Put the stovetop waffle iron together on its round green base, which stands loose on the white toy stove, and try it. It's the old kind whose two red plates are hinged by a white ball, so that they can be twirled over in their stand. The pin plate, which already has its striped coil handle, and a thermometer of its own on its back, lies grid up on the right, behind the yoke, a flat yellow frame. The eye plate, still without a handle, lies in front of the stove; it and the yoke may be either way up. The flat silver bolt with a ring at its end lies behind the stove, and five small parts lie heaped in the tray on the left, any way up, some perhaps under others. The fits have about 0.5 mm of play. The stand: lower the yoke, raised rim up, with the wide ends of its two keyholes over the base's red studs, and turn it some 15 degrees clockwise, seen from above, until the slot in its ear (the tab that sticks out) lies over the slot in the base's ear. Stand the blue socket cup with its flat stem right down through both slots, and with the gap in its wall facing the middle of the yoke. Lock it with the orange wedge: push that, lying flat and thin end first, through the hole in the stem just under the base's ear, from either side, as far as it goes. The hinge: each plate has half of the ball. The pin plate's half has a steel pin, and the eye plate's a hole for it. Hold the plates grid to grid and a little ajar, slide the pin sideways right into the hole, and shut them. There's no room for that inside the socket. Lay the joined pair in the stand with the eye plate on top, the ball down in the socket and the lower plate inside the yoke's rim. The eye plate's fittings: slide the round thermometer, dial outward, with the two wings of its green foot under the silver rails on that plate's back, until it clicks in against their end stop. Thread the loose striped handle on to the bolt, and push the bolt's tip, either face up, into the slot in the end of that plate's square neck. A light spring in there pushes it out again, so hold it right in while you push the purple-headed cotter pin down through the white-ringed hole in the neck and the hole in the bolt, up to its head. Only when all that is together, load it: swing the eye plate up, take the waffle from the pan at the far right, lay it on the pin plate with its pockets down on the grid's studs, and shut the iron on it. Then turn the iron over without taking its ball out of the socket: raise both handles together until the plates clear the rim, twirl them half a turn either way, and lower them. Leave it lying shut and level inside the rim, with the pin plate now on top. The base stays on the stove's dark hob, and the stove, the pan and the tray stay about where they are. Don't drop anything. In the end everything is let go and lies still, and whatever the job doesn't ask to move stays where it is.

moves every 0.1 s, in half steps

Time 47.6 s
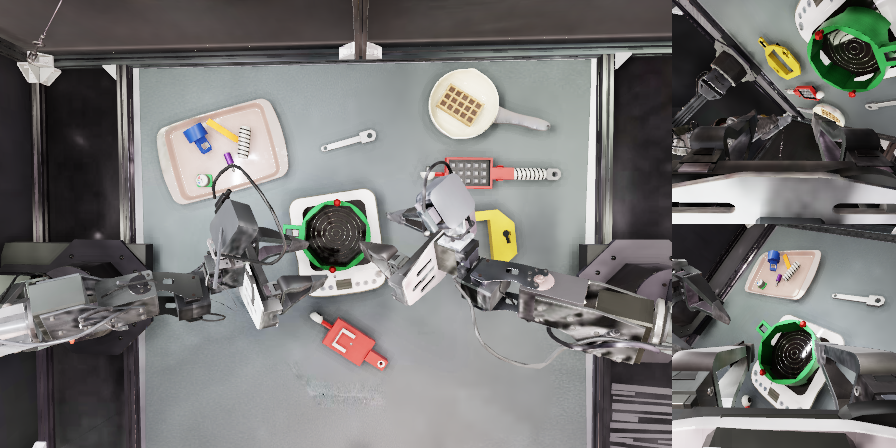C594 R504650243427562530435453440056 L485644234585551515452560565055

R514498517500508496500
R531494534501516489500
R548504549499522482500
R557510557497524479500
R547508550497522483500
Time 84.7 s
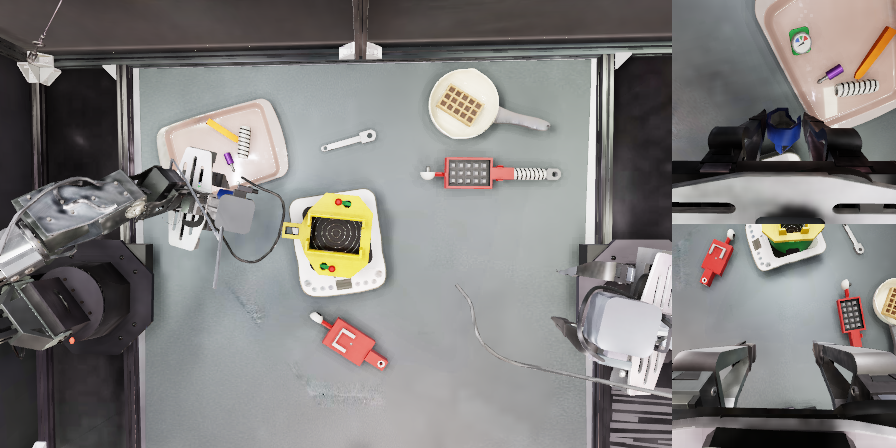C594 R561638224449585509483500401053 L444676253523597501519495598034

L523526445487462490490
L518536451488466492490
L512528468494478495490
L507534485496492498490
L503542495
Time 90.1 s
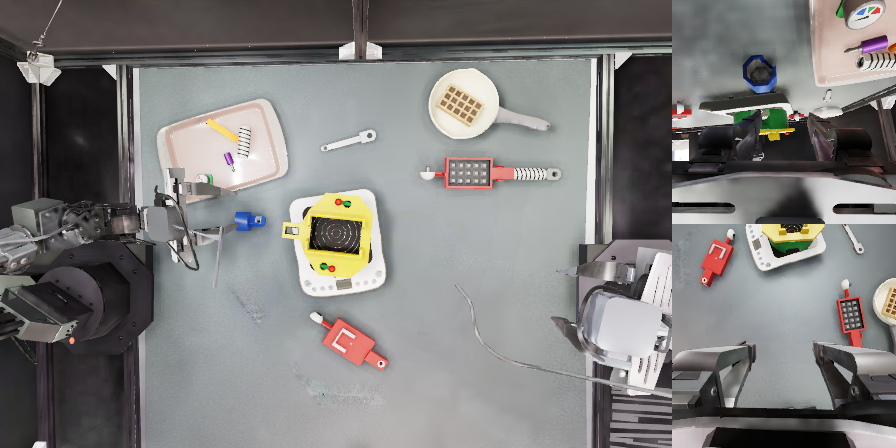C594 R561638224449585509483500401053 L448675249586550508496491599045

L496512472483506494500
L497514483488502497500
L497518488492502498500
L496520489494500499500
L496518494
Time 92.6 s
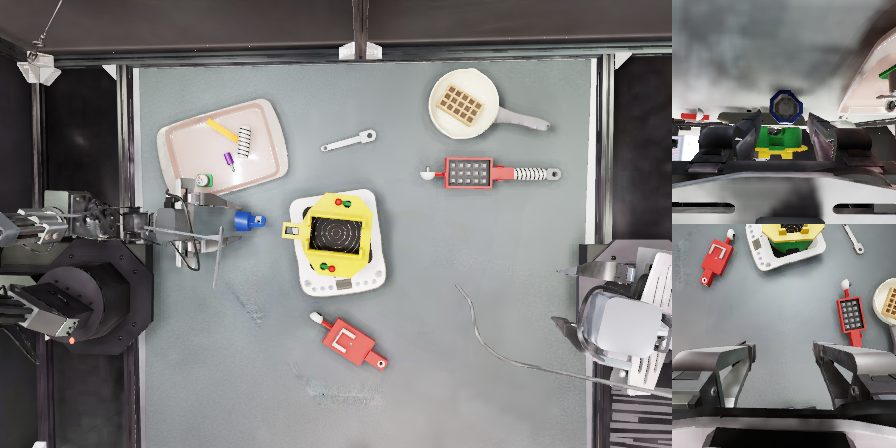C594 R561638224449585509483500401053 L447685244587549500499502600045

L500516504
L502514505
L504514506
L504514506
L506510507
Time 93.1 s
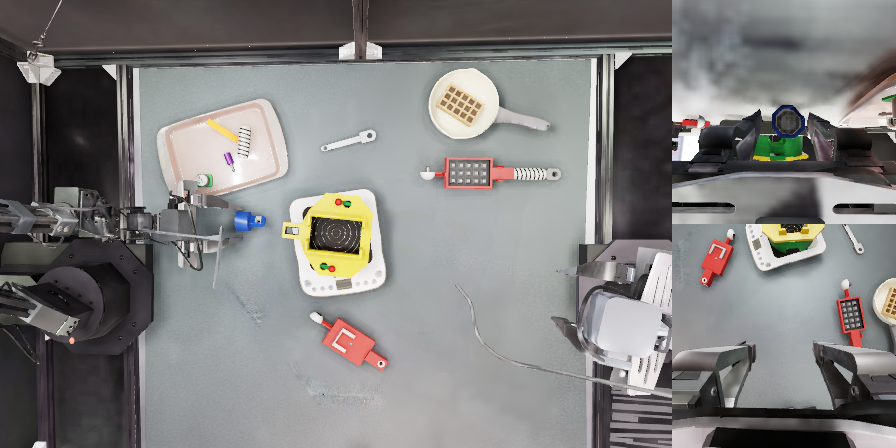C594 R561638224449585509483500401053 L447689244587549499499502600045

L506506507
L505500509
L505498509503500499460
L505498509503500499460
L506498507503500499466
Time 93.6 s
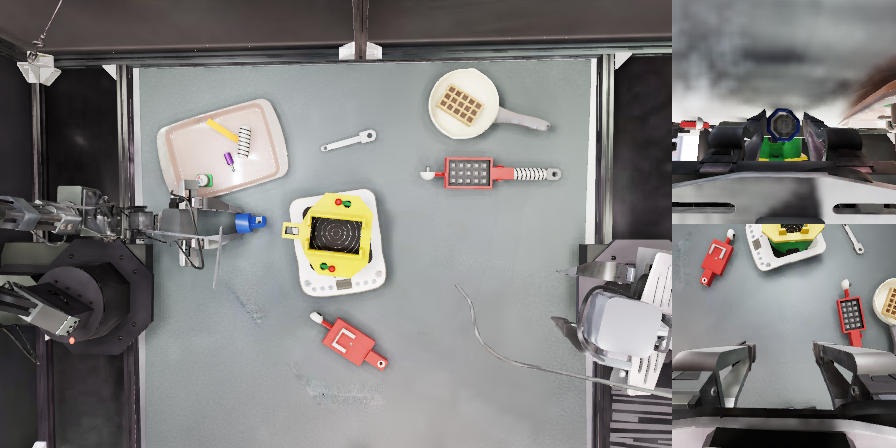C594 R561638224449585509483500401053 L447690244587549500499502600035

L504498506503502499466
L503498503500502500466
hold
hold
hold
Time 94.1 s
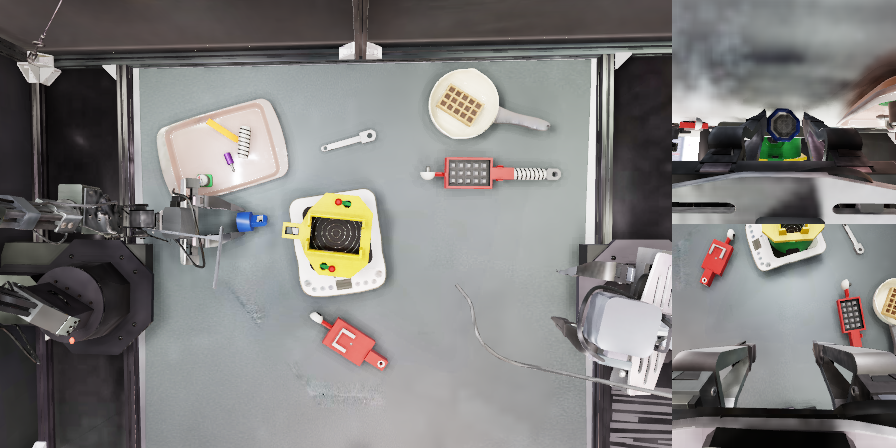C594 R561638224449585509483500401053 L447690245587549499500502600035

hold
L498476490502498501490
L495454482505498504490
L499458478509496518490
L504472473515494529490
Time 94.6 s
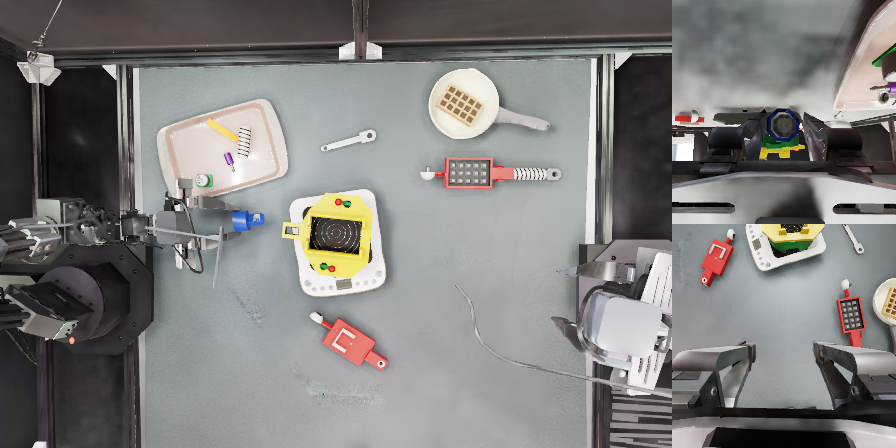C594 R561638224449585509483500401053 L448683245584554505496496600035

L510484489515486535490
L511488505512478536490
L512484521507470532490
L519478531504466528490
L522470528497464525490
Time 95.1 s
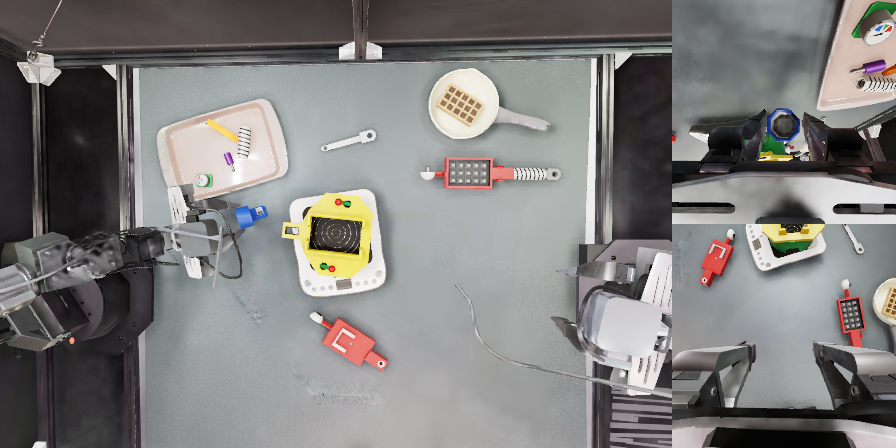C594 R561638224449585509483500401053 L450679248565572524479486597035

L524466524493462525490
L522462515489466524490
L522462506486468525490
L521462492480468524490
L518462484479470526490
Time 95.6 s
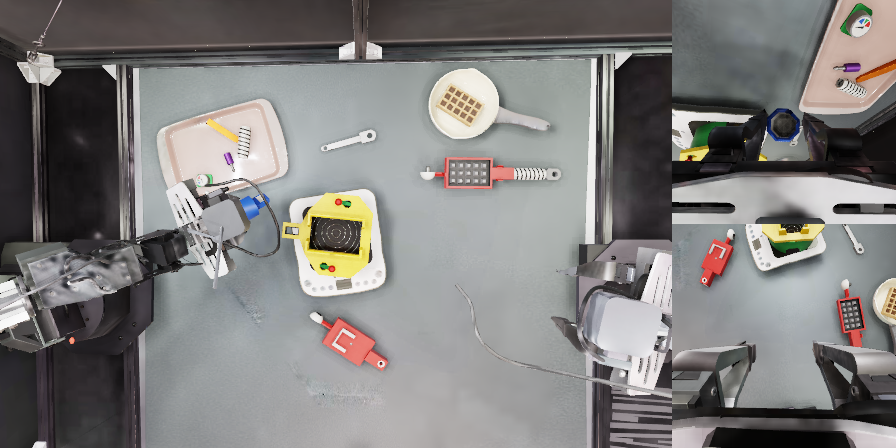C594 R561638224449585509483500401053 L452672250542585532457488589035

L520458476477472527490
L520458472476476528490
L520460465473480529490
L519460463473482529490
L520456461471484530490
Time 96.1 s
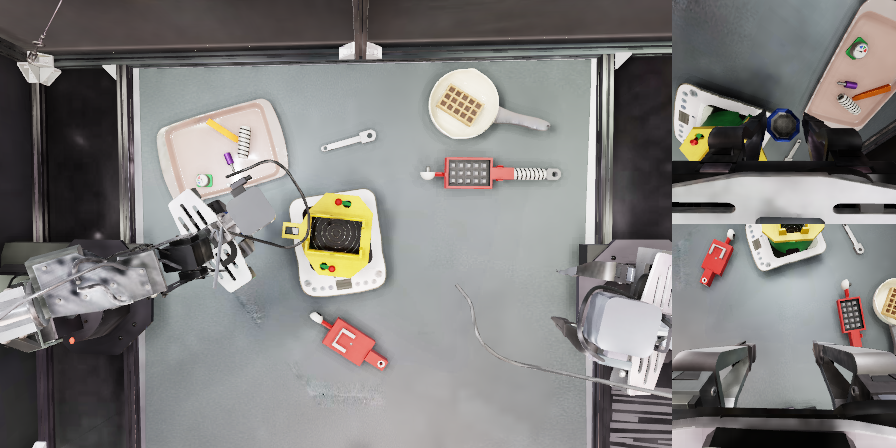C594 R561638224449585509483500401053 L454663244516597520443493582035

L523454460471486530490
L524454463470490532490
L526454463470492532490
L529456471468494531490
L529456476468496531490
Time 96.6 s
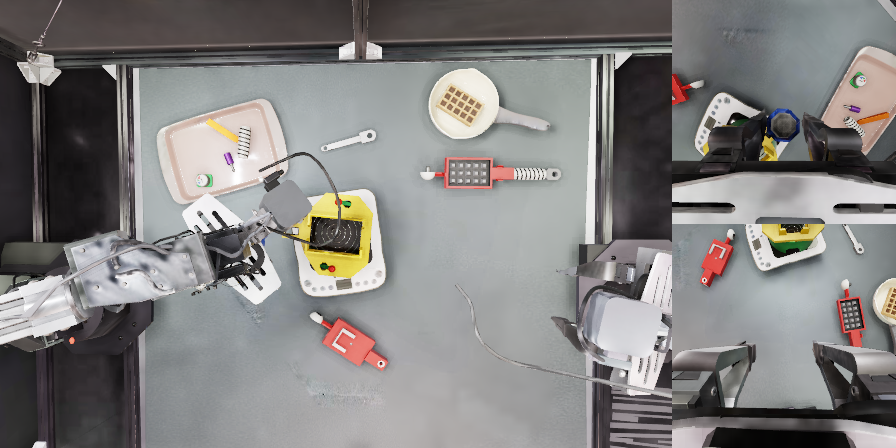C594 R561638224449585509483500401053 L458653237491600497437496578035

L534460489467498529490
L533464500467498529490
L537476515465498528490
L540486523465500528490
L539510525473500521490
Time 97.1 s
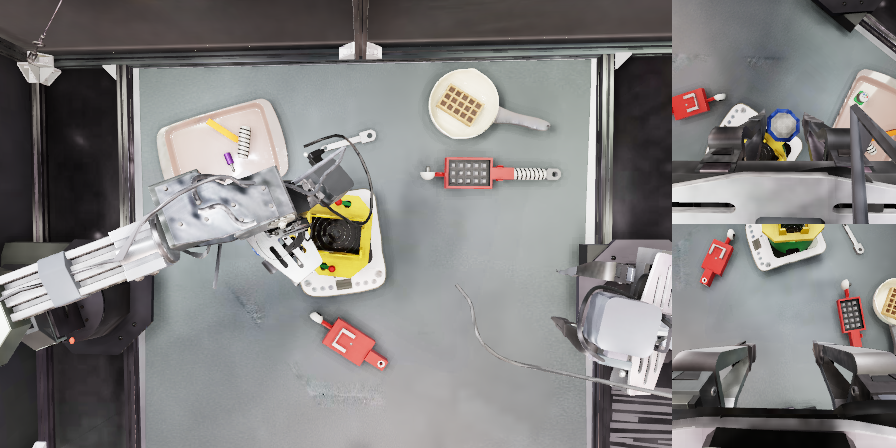C594 R561638224449585509483500401053 L465649238469591473436501577035

L535526520481500513490
L530530512486500507490
L523522508492502503490
L514518504
L507516499
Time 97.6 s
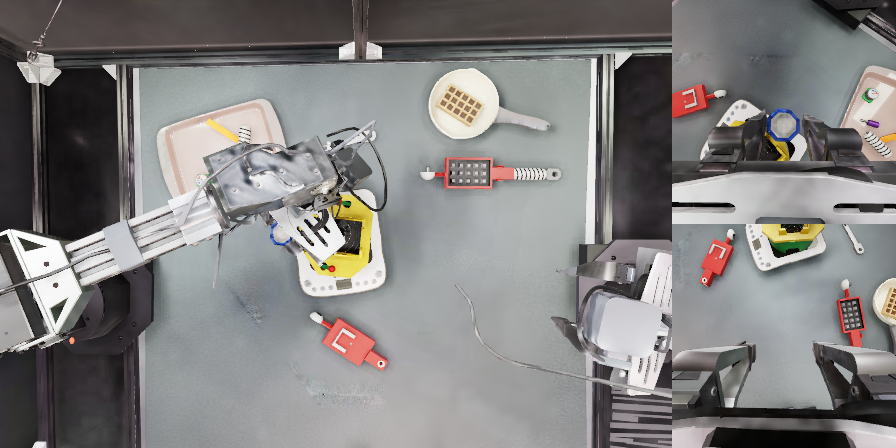C594 R561638224449585509483500401053 L470655241464587466435504576035

L506516501
L503516499
L499518497
L499516497
L499518497
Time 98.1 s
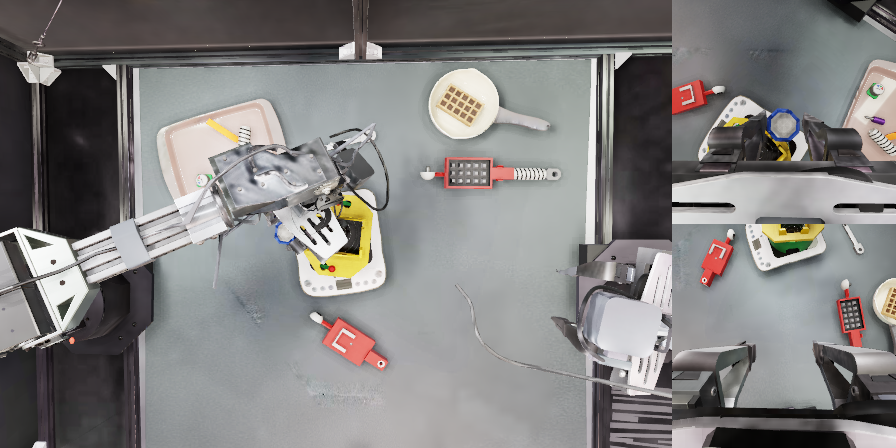C594 R561638224449585509483500401053 L470658241465587466436504576035

L499514497
L499506497
L499504497
hold
hold
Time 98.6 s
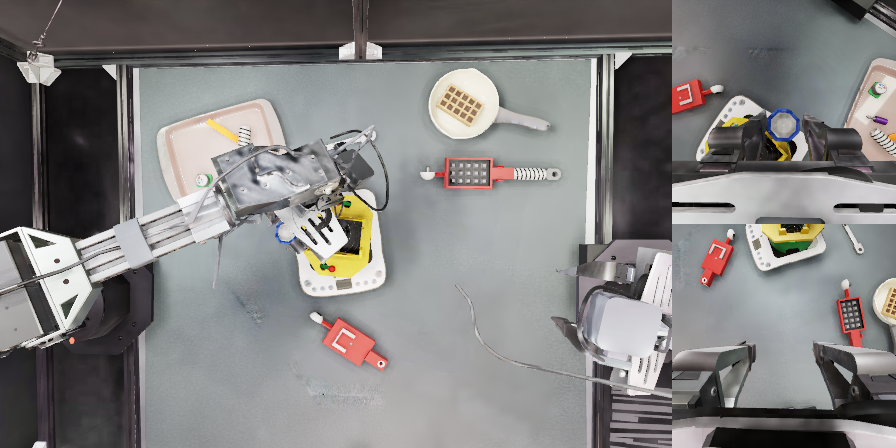C594 R561638224449585509483500401053 L470660241465587466436504577035

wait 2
L498488499500510496490
L498476499500518491490
L498470499501528483490
L500466500504534478490
L501470498505540476490
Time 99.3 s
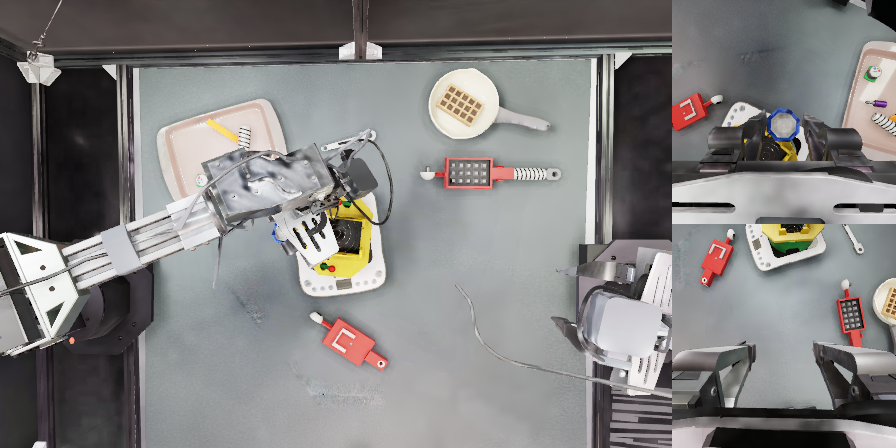C594 R561638224449585509483500401053 L470657242467590471452510587035

L501474498504542478490
L501478498504542478490
L500480500506540478490
L503480499506540478490
L502482501506542478490
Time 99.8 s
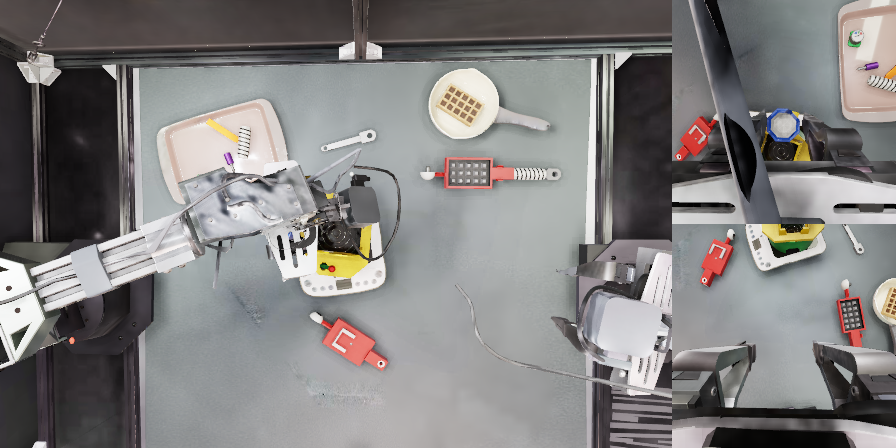C594 R561638224449585509483500401053 L469655242472594482484514598035

L503482499507542481490
L502484501507542481490
L503484499506542483490
L502484501506544483490
L504486500508544484490
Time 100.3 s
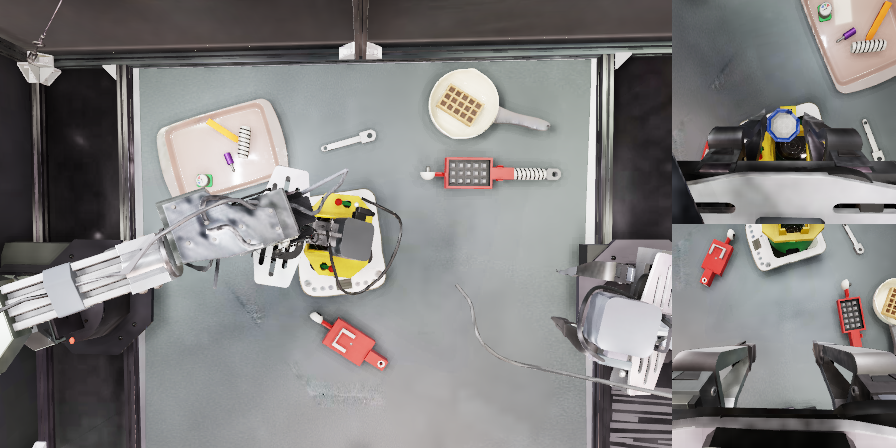C594 R561638224449585509483500401053 L469654243479598493519511597035

L504486500508544484490
L504486500509544486490
L503486499509542486490
L503486499509544486490
L504486502508544488490
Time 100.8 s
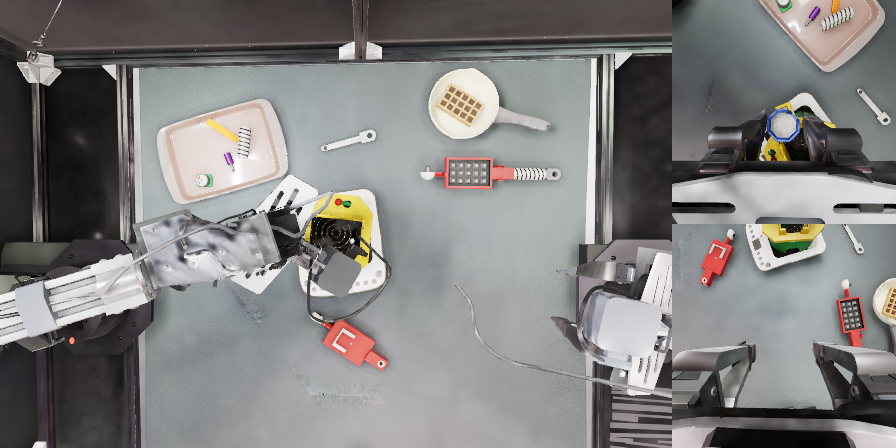C594 R561638224449585509483500401053 L469653243486599503553504585035

L504486502510544489490
L503488499510542489490
L503488499510544489490
L504488500509544491490
L506488501510544492490
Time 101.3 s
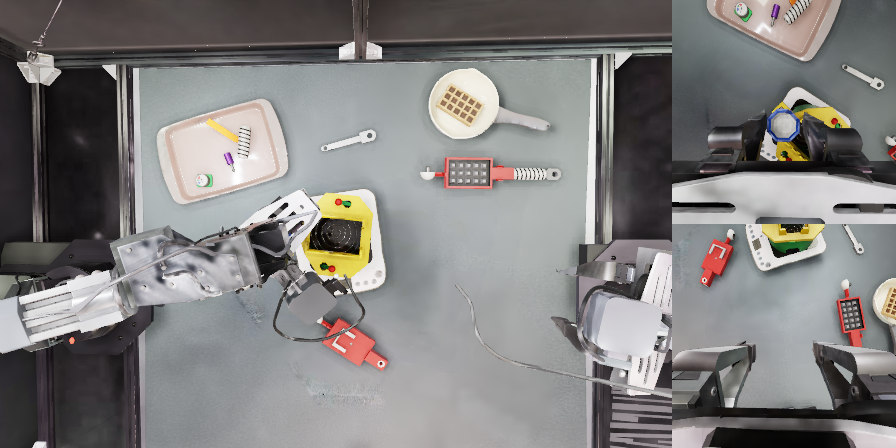C594 R561638224449585509483500401053 L469651244495599513579497562035

L504490500510544492490
L505488498510544492490
L505490498511544494490
L505490498511542494490
L506490496511544494490
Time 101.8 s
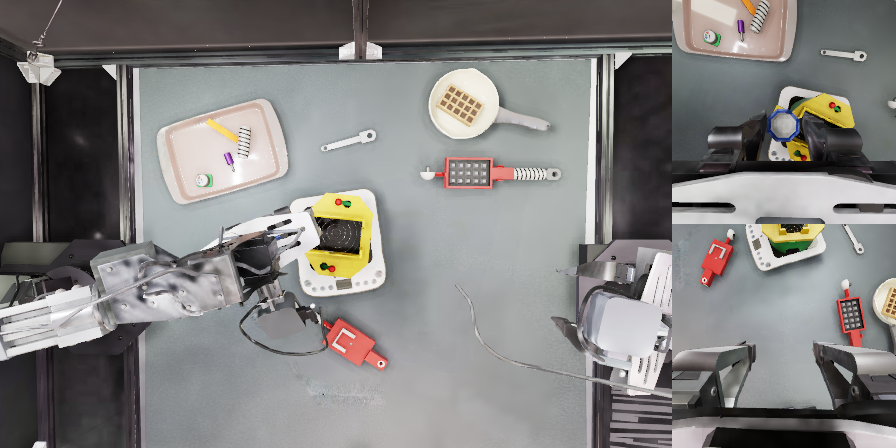C594 R561638224449585509483500401053 L469650244503598520595491530035

L503492497513544495490
L505490498513542495490
L506490496512542497490
L506492496512544497490
L506494496514544498490
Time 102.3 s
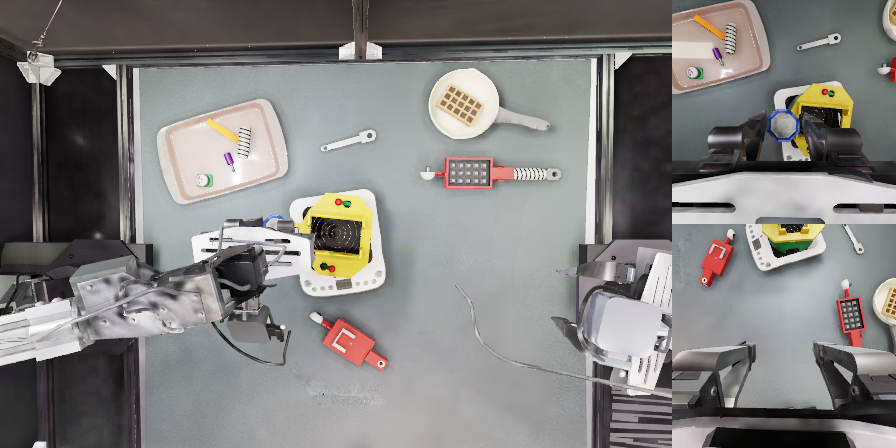C594 R561638224449585509483500401053 L470649244512596527599489495035

L506494496514542498490
L505494494514542498490
L505494494514542498490
L505496494515542500490
L507498494515542500490
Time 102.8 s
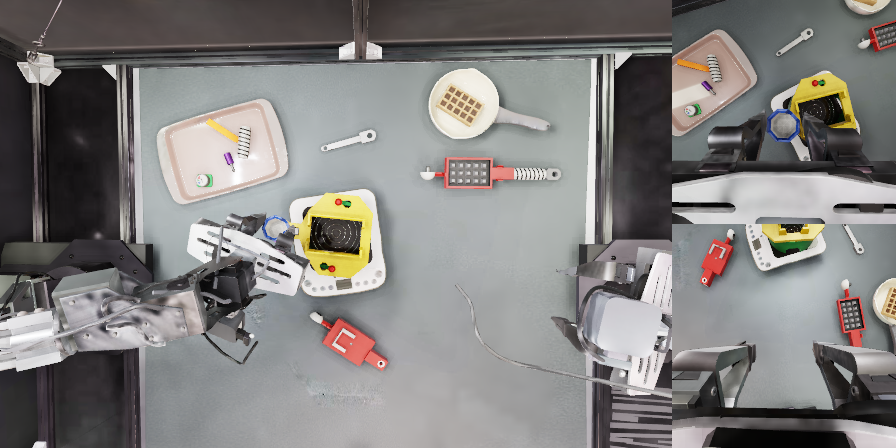C594 R561638224449585509483500401053 L470649243521592532592492461035

L506500492517542501490
L506500492517542501490
L506502492517542501490
L506506492517542501490
L506518492514538502490
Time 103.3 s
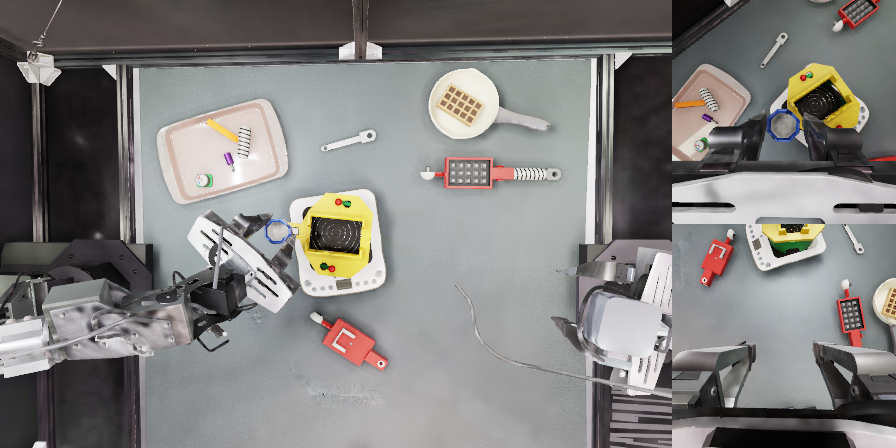C594 R561638224449585509483500401053 L471650242530589535574501433035

L507526490514536502490
L505522494508522502490
L503522495504510502490
L502520496
L502524496
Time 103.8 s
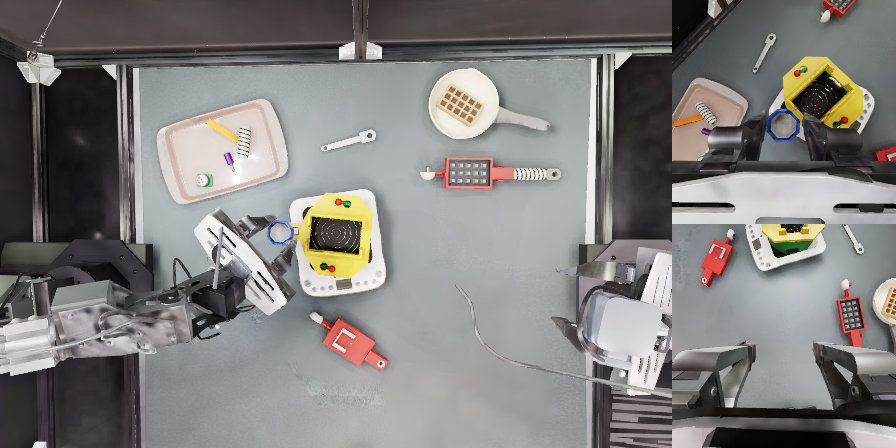C594 R561638224449585509483500401053 L471654242534587535565505424035

L503526497
L503524497
L502524496
L502524496
L503522497
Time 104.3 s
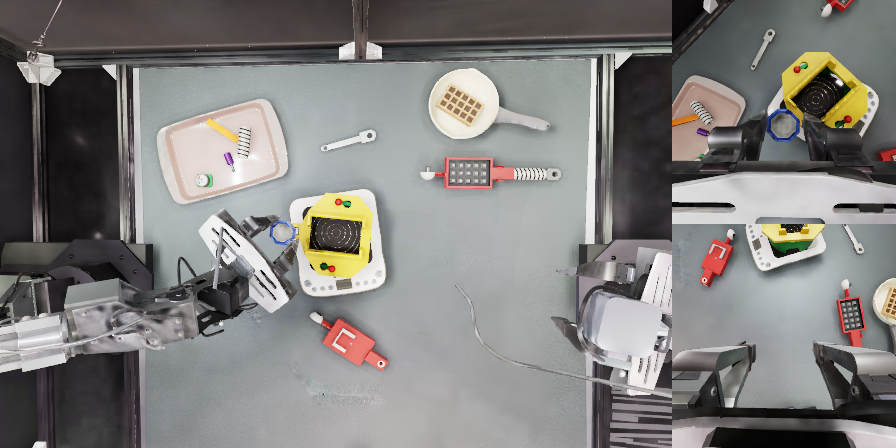C594 R561638224449585509483500401053 L471658242534587535565505424035

L503516497
L501510498
L502506496
L502506496
L501506498
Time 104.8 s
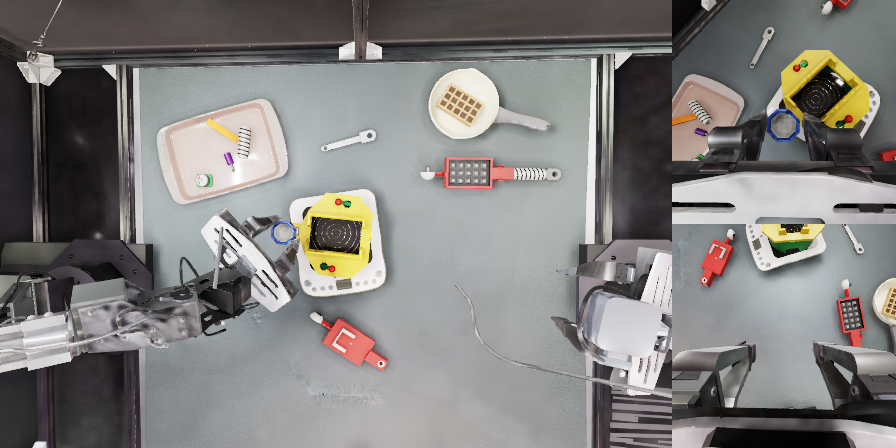C594 R561638224449585509483500401053 L471659241534587535565505424035

L501504498
L501502498
hold
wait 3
L502504501
L504510502
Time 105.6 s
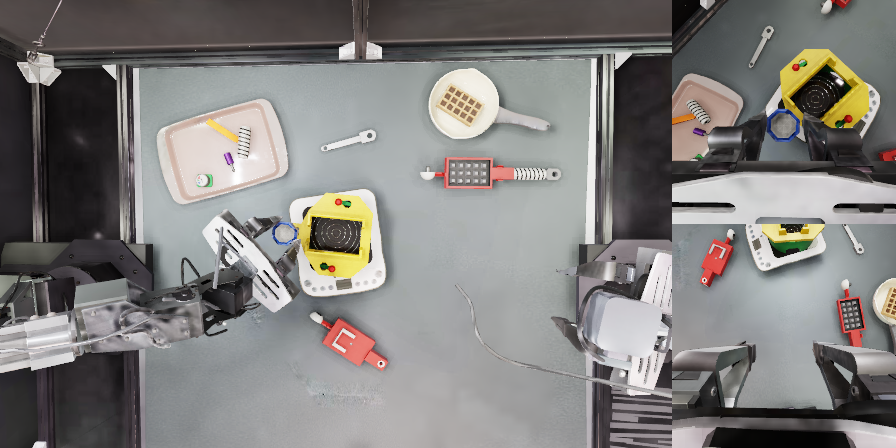C594 R561638224449585509483500401053 L472660241533587535565505424035

L504516502503500499490
L502516501
L500510500
L498506499
hold
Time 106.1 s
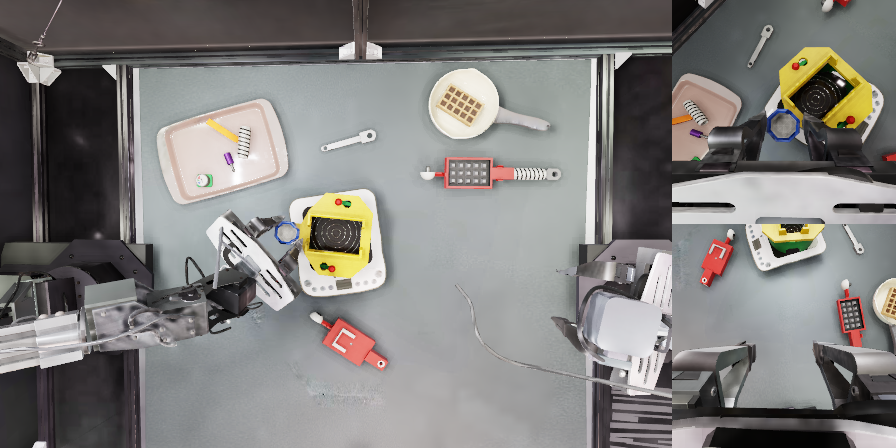C594 R561638224449585509483500401053 L472662241534587536565506424035

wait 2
L500504500
L499506502502498501490
L500510500
L500512500
L500514500
L500516500
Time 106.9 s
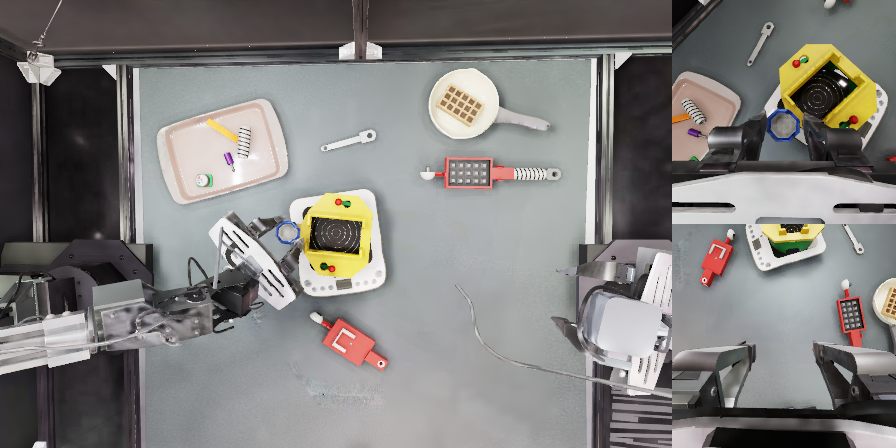C594 R561638224449585509483500401053 L472664241533587537566507425035

L500510500
L502510501
L502512501
L499512502
L500514500
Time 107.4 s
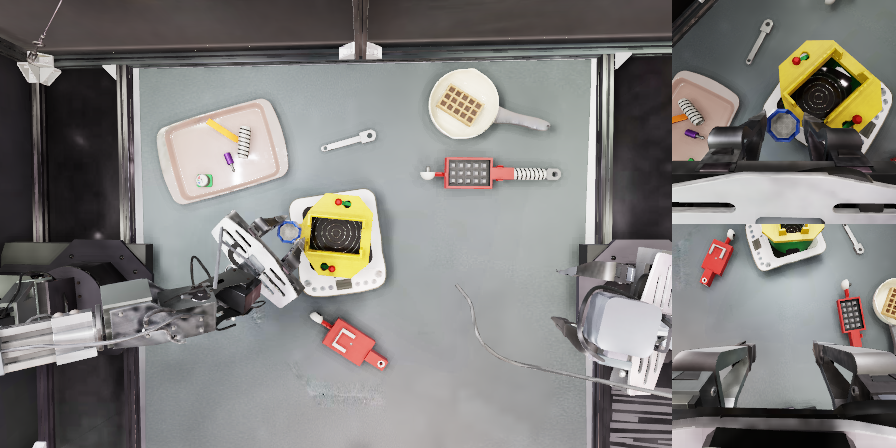C594 R561638224449585509483500401053 L472667241533587537566507425035

L500516500
L502512501
L502510501
L500512500
L500512500
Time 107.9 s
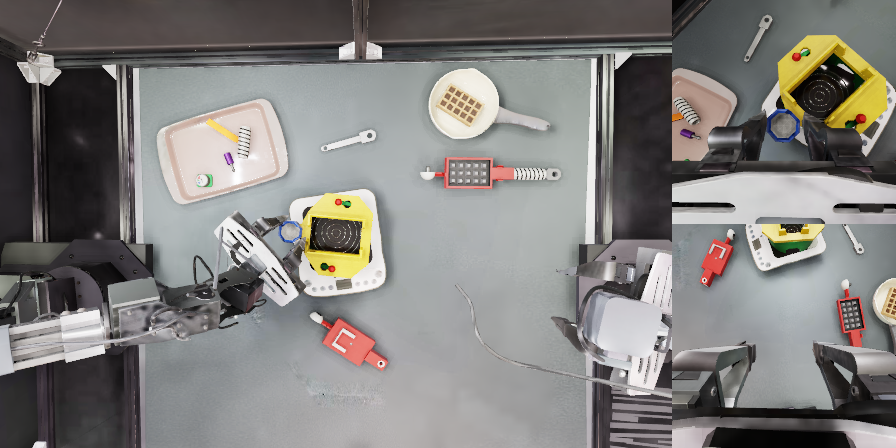C594 R561638224449585509483500401053 L472670241533587537566507425035

L500512500
L502506501
L500504500
L500500500
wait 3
R484482497498496504493 L500500500500500500514
R467464496499494506493 L502498501500500500513
